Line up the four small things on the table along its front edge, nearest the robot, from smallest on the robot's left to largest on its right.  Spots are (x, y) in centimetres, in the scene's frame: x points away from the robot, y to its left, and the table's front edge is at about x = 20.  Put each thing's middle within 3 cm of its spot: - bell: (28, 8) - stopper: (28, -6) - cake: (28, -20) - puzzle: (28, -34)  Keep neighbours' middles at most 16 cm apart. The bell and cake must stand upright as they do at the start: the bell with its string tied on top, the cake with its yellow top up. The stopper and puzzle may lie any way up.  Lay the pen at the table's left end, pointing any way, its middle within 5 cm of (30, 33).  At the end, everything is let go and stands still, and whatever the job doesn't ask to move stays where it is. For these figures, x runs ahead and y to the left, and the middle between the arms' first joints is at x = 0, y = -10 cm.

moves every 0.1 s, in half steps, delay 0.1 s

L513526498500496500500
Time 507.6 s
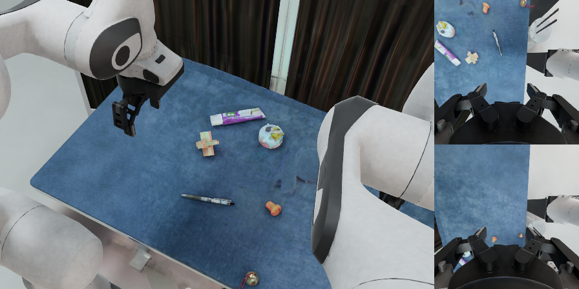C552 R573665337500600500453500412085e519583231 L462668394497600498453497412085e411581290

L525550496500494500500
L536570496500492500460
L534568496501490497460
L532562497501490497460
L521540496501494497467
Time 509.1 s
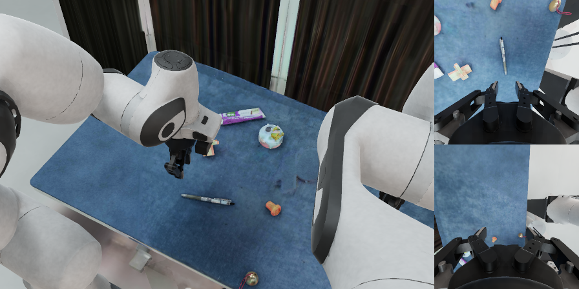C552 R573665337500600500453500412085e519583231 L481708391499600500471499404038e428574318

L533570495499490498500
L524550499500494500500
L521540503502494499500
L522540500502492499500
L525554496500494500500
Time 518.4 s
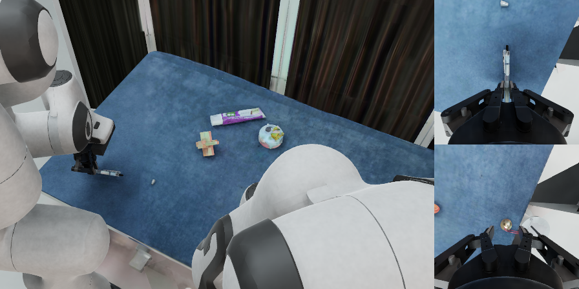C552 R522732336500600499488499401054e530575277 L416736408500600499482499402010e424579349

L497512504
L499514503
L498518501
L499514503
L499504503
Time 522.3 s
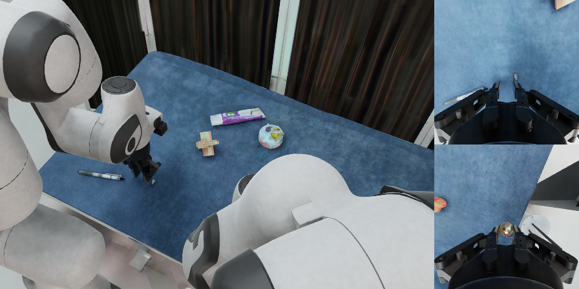C552 R518728338500600500488500401028e527575272 L451735403500600500587500451028e433578345

R496492500 L513504498500488500500
L513502498500488500500
L518504496500488500500
L516504496500488500500
L514504497500488500500
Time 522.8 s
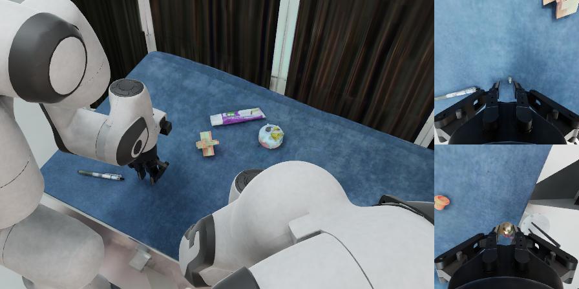C552 R518727339500600499488499401028e527575269 L455736402501600500592499461028e435578346

L513502498500490500500
L506502499
hold
hold
hold
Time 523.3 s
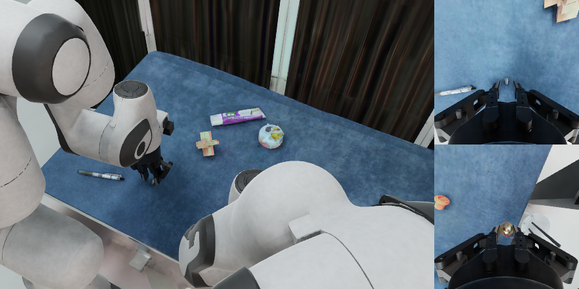C552 R517727339500600500488500401028e527574269 L457736402501600500594499466028e436579347

hold
L499506498500498500492
L499512494500496500492
L499516494501496502495
L500514496
L502508499
L498506501
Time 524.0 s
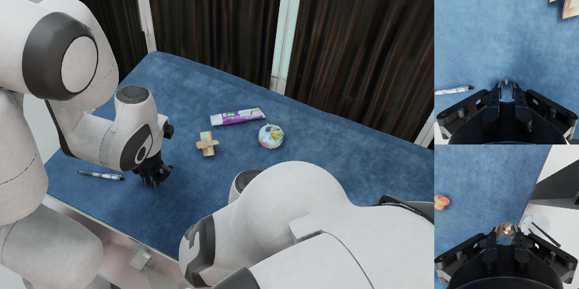C552 R517727339500600500488500401028e527574269 L457739401500600500595500468020e438580349

L500506500
L500508500
L500504500
hold
L500498500499500498492
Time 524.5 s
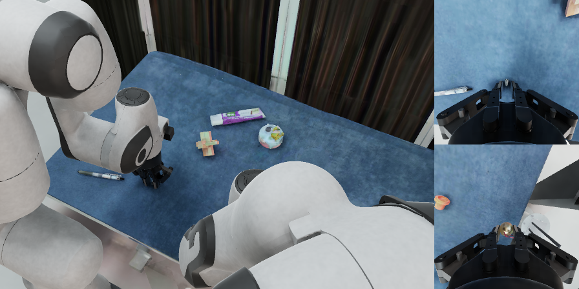C552 R517727339500600500488500401028e527574269 L456740401500600500595500468020e439581351

L500500500499500498492
L500500500500500500493
hold
hold
hold
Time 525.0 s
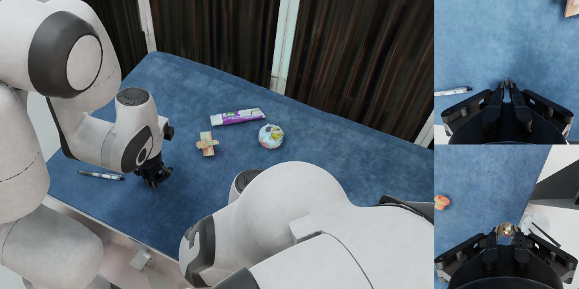C552 R517726339500600500488500401028e527574269 L457740401500600500595500468010e438581351

L498500501500500500495
L500500500500500500495
hold
hold
L500492500
L500482500
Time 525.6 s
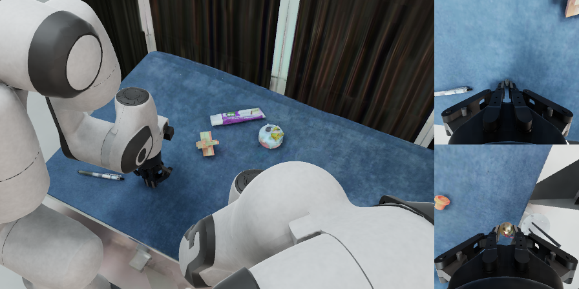C552 R517726339500600500488500401028e527574269 L457740401500600500595500468009e438580350

L496470500
L490466498
L487470500
L485476501
L489490501
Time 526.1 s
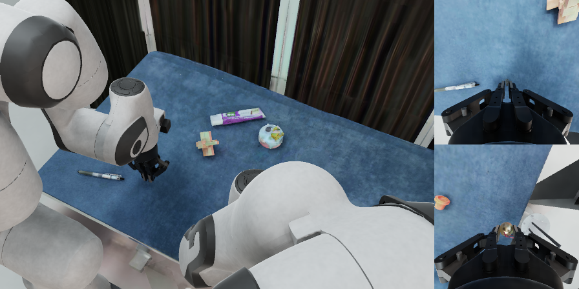C552 R517726339500600500488500401028e527574269 L455733401500600500595500468009e434577343

L495498498
hold
hold
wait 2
L480500505498514501491
L462500508499528503491
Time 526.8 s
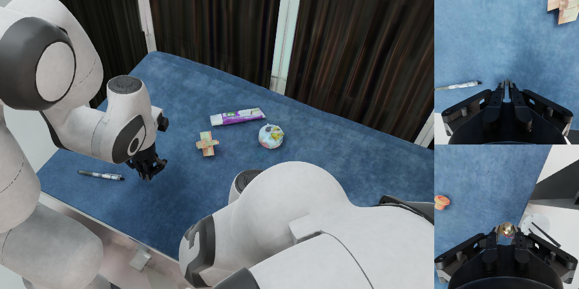C552 R517726339500600500488500401028e527574269 L453732401500600500593500464009e432577342

L444498512497532504491
L443498511497534504491
L446496509496536502491
L445496512499536503491
R483500515 L443496511499536503491
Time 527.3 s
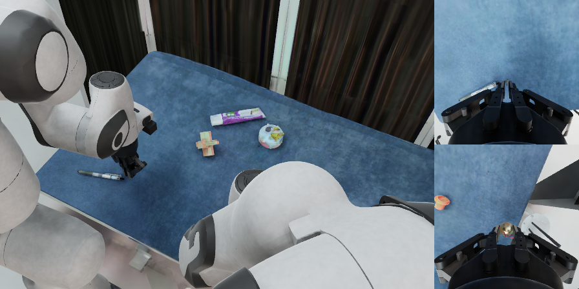C552 R517727339500600500488500401028e527575271 L439732404497600499577501436009e429577342

R468500529 L445496510499536503491
R451502545 L449496510497532504491
R448504548 L452496511497530504491
R461502537 L466496508499522503491
R459502538 L467498505498520501491
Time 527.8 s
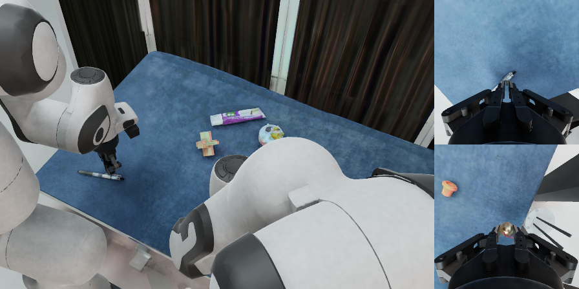C552 R507726348500600500488500401028e528576279 L427731406494600499556502417009e426577342

R454502543 L466500504498524501491
R446502549 L461498506498524501491
R448502548 L460498509499524503491
R450502547 L462498510499524503491
R447502546 L463500507499522503491
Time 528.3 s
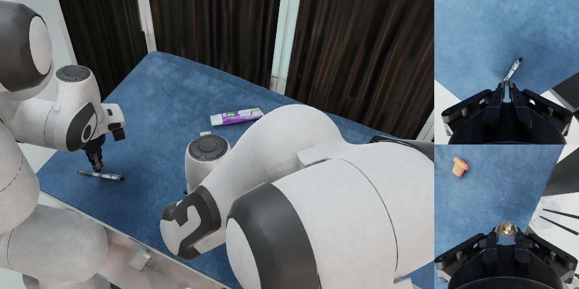C552 R495726359501600500488500401028e531579291 L419731408492600499536502407009e424577343

R446506549 L462500508499524503491
R447506551 L462498508499526503491
R447508546 L462498508498522501491
R449516546 L455498509498526501491
R452522546 L453500508499532503491
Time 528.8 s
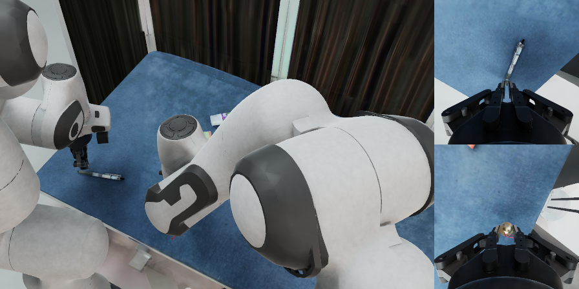C552 R482727371501600500488500401028e531584303 L409731410491600500513501401009e422577344

R465520533 L466500508499520503491
R478528522 L465504506499522503491
R486532516 L462506510498528501491
R482532513 L462506508499520503491
R487528509 L479516502498514501491
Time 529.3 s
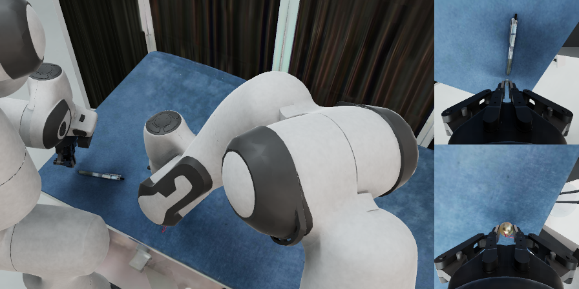C552 R476735377501600499488499401028e529590313 L399732411489599501491500400009e420578347

R497520504 L496522502500514500491
R496522502 L495526503500512500491
R495520503 L493518504501508502491
R496514504 L499512503
R496512502 L501512502
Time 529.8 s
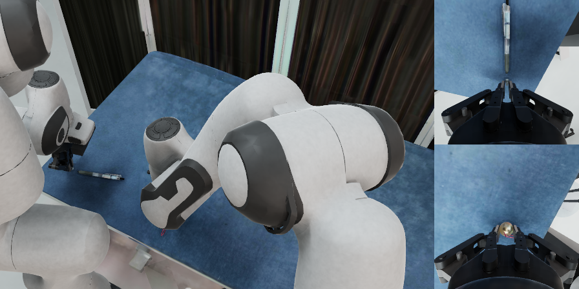C552 R476738377501600500488500401028e528593316 L398736412488599502482500402009e420581353

R496514500 L502514499
R495510503 L501508502
R496504504 L501506502
R496504502 L501508502
R496504500499500503527 L500508500
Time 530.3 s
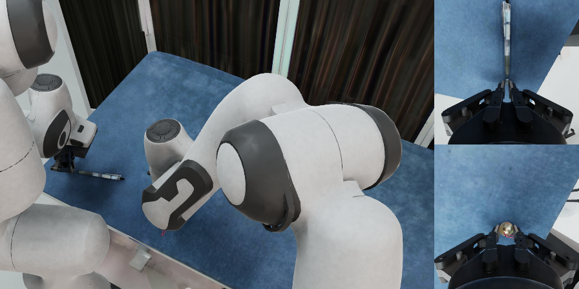C552 R476740377501600500488500401028e528594317 L399739411488599502482500402009e421582356

R496504500499500503527
R497504499499500503527
R498502501498500501519
R498498501500500500511
hold
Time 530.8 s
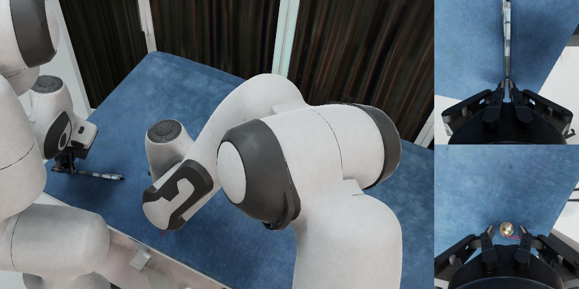C552 R475740377500600499488499401054e528595318 L399740412488599502482500402009e421582357

hold
hold
hold
R503474501 L503500501
R501448502 L504500500
R504432509 L506500499
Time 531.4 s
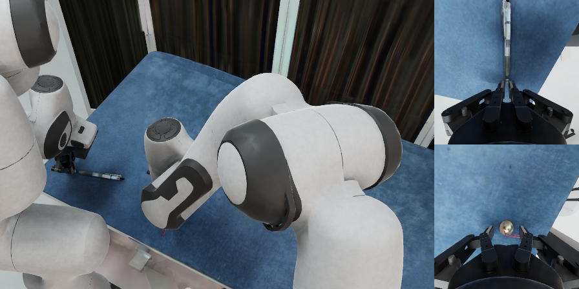C552 R475736378500600500487500401055e529593316 L399740412488599502482500402009e421582357

R507436514500502500500 L506500499
R513456536 L506500499
R520462553498502501500 L504500498
R512480537
R510490538498502501530 L501500497
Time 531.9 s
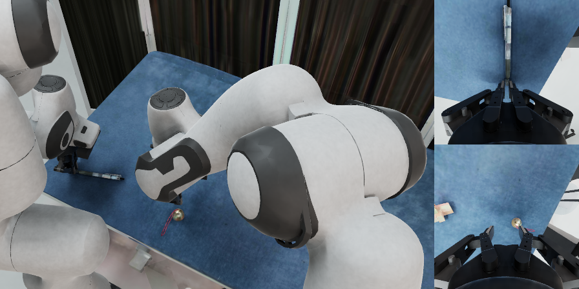C552 R479723387500600500485500401055e531589311 L400740411488599502482500402009e422582357

R512498547500502500530 L502500499
R522492572500504500527 L504500498
R525494573500504500518
R520496568500502500510 L502500499
R522496567499502498500 L503500501
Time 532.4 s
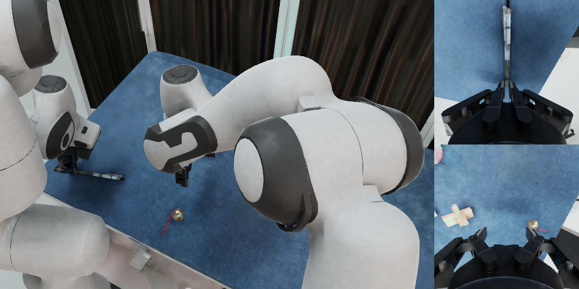C552 R484722402499600500482500402085e533594317 L401740411488599502482500402009e422582357

R514498542
R512500543500502500500
R515500553 L502500499
R526496574500504500500
R516500546
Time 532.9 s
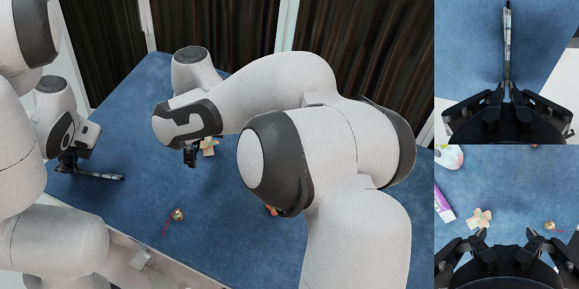C552 R488721414500600500480500402085e534598322 L401740411488599502482500402009e422582357

R507502537
R508502538 L502500499
R516502550500502500500
R516504541
R505502524
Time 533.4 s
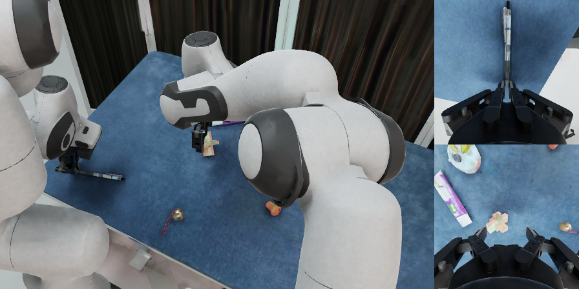C552 R492722426499600500478499402085e535605328 L402740411488599502482500402009e422582357

R504506516 L502500499
R503512514499502498500
R504516513
R503512514
R504510512 L502500499
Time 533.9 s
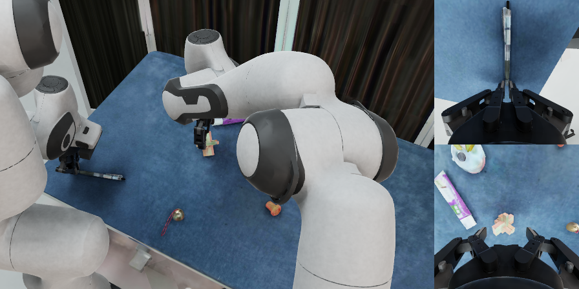C552 R493724429500600499477499403085e535609331 L402740411488599502482500402009e422582356

R503510510
R501506506 L504500500
hold
L504500500
hold
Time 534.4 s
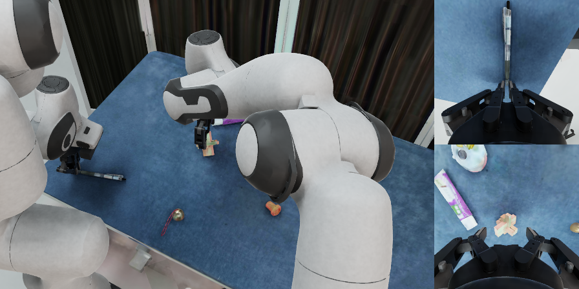C552 R493726430500600499477499403085e535611332 L402740411488599502482500402009e422582356

hold
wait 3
R500514500
R498530501 L498498501
R496548502
R497554504
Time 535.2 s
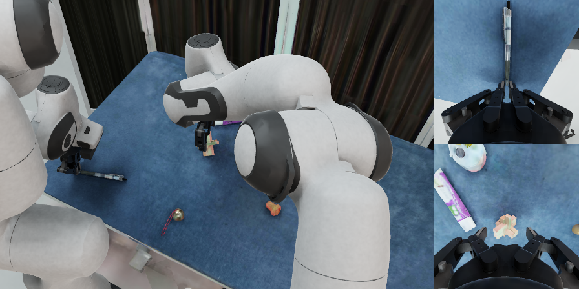C552 R493731430500600499477499403085e534612333 L403739411488599502482500402009e422582356

R499542503 L499500498
R499532503
R497522504 L502500499
R497520504
R499510503 L504500500
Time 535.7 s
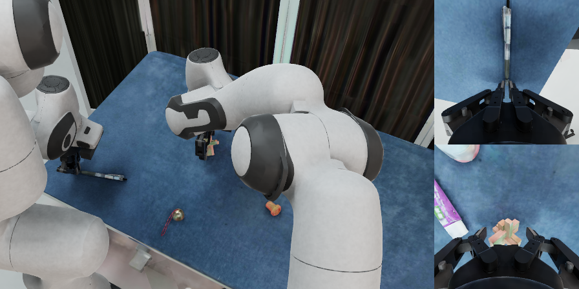C552 R493739430500600499477499403085e533617336 L403739411488599502482500402009e422582356

L504500500
R499500503501498502460 L504500500
R498500501501498502460 L504498498
R498502501501500502460 L504498498
R499502498500500500460 L506500499
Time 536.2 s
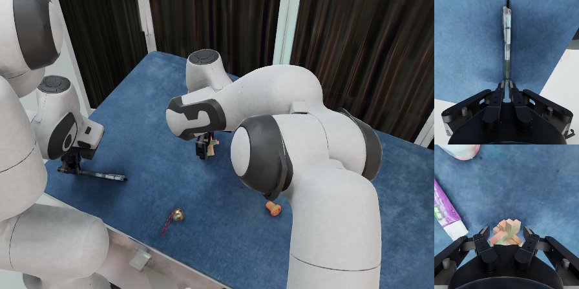C552 R493739431500600499478499403063e533618336 L403739411488599502482500402009e423582356

R499502498500500500460 L504500500
R498500501500500500460 L504500500
R500484500500500500460
R500466500500500500460
R504454496
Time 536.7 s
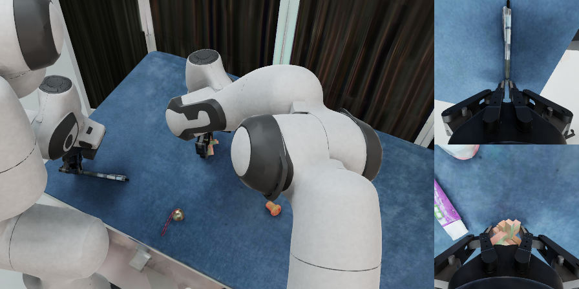C552 R493737431500600500478500403055e534616335 L404739411488599502482500402009e423582356

R505456488
R506470486
R504480491
R504484491
R505486488
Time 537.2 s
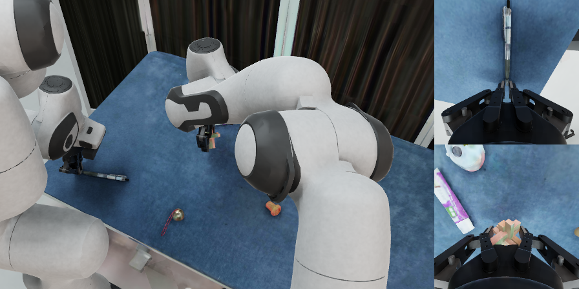C552 R494730429500600500478500403055e534611332 L404739411488599502482500402009e423582356

R507486487
R506486490
R504486491
R505488488
R504490491
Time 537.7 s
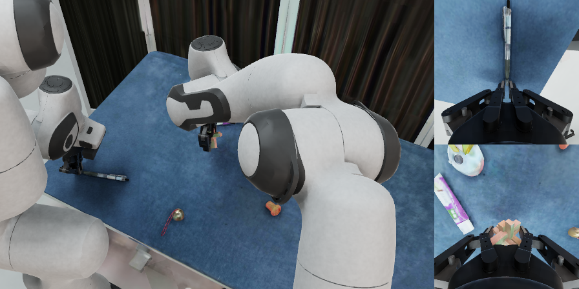C552 R496726427500600499478499403055e535608330 L404739411488599502482500402009e423582356

R503494496
hold
hold
hold
R513500480 L498500501
R528500462 L497502499
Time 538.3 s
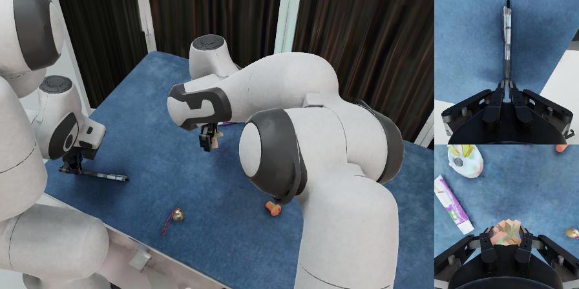C552 R496726426500600499478499403055e536605328 L404739411488599502482500402009e423582356

R542498446
R543496443
R533498450 L498504501
R532498448 L499504503
R536498446 L501502502
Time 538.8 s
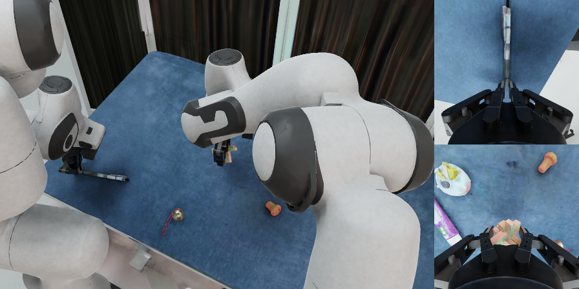C552 R506726413500600499478499403055e539598321 L404739411488599502482500402009e423582356

R543498438
R524498463
R522498464
R528498457 L502500499
R548498438 L504500498
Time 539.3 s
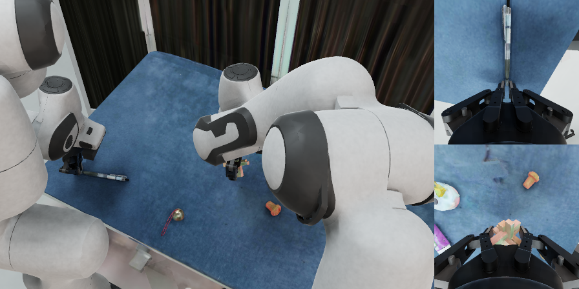C552 R514726402500600499478499403055e541591314 L404740411488599502482500402009e423582356

R529496463
R521498465
R525498456 L503500501
R545498437 L504500500
R529496463
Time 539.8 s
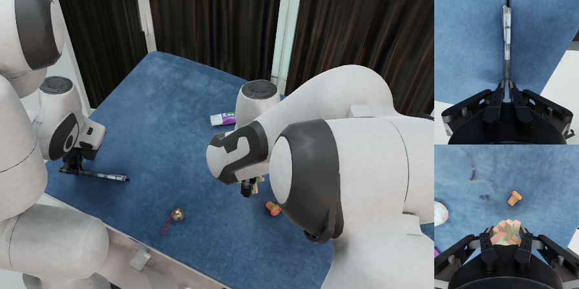C552 R523726389500600499478499403055e542586306 L404740411488599502482500402009e423582356

R522498467
R528500457
R548498438
R528496462
R520496468 L500498500
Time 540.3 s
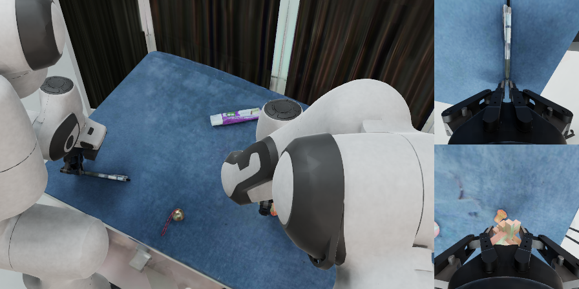C552 R532726377500600499478499403055e542581297 L405740411488599502482500402009e423582356

R526498458
R548498438
R528498462
R520498468
R527498460
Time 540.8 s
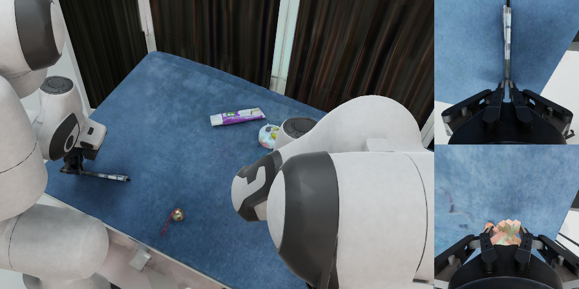C552 R539725367500600499478499403055e540578289 L405739411488599502482500402009e423582356

R546498439 L500500500
R529496463
R522498467 L503500501
R531498458
R545498437
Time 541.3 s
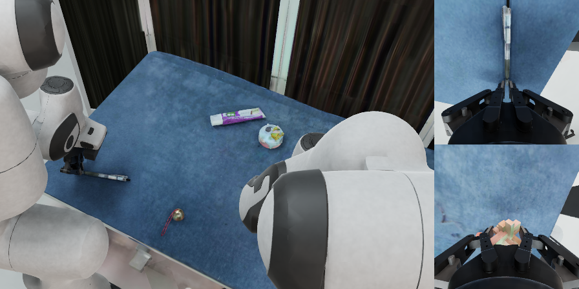C552 R547725356500600499478499403055e538576282 L405739411488599502482500402009e423582356

R527496464
R522498469 L502500499
R531500460
R546502439 L504500498
R527500464
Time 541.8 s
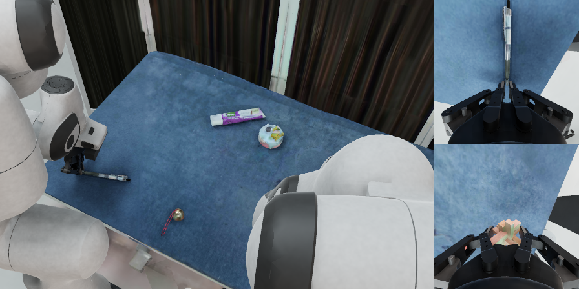C552 R558725341500600499478499403055e535575275 L405739411488599502482500402009e423582356

R523506471 L504500498
R530512463 Le490498498
R535516454 Le489498496
R526522467 L500498500
R513526482
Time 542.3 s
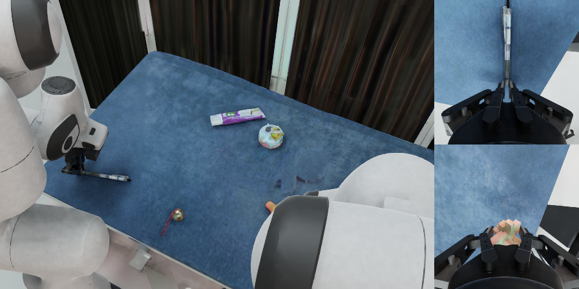C552 R564729332500600499478499403055e537574274 L405739410488599502482500402009e422582356

R514530484 L506500499
R512526492
R504520500
R499518503
R501518502
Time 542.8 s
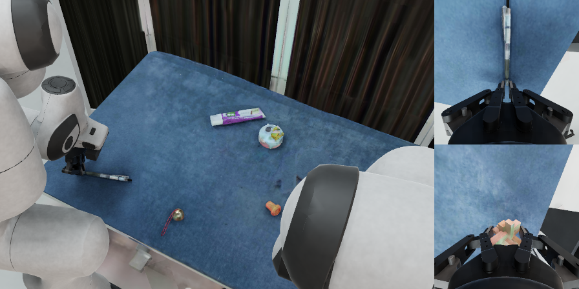C552 R566735329500600499478499402055e543576280 L406739410488599502482500402009e422582355

R504516503
R502514504
R502514504
R502512504
R502506504
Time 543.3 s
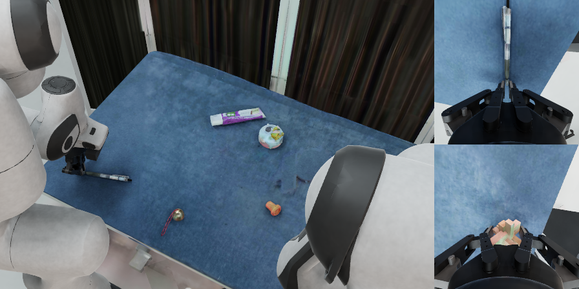C552 R566738329500600499478499402055e548577284 L406739410488599502482500402009e422582355

R499502503
R499500503500500500530
R499500503500500500530
R501500502500500500530
R501500502500500500522
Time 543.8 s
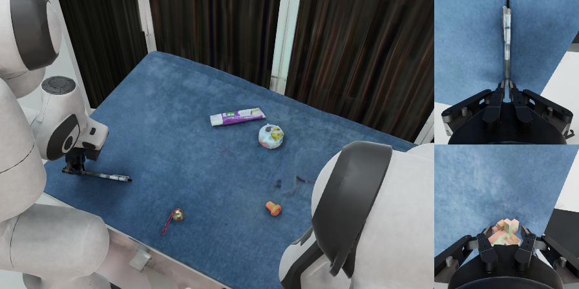C552 R566739330500600499478499402067e549578285 L406739410488599502482500402009e422582355

R501500502500500500514
R500500500500500500506
hold
hold
R500472500 L498500501
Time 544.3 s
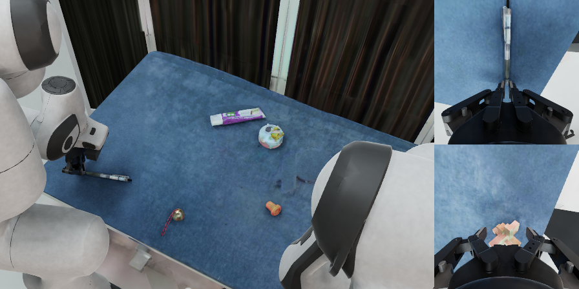C552 R566739330500600500478500402085e547577284 L406739410488599502482500402009e422582355

R500444500
R496420506e399474396 L498502501
R492418511 L499502503
R495454507 L499502503
R495466522498502501500
